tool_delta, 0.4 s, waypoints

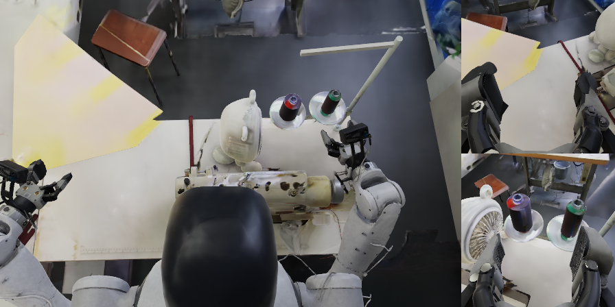R 302 1019 410, -33 24 91, 94 1 33, 78. L -483 1007 279, 39 35 85, 92 -13 -37, 78. Camera 1394, 0 95 31, 100 0 0

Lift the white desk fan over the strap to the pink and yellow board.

R472470533521498486426 L499507510486476476493
